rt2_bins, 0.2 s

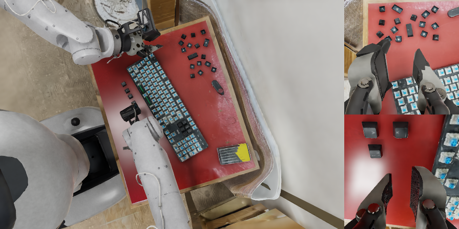R 310 -19 54, 1 -1 -100, 99 15 0, 19. L 460 248 212, 82 -11 -57, -12 -99 1, 23. Camera 383 -48 1068, 3 7 -100, 92 -40 0

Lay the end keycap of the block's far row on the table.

0 166 128 129 130 129 130 215 128 128 128 128 128 128 207
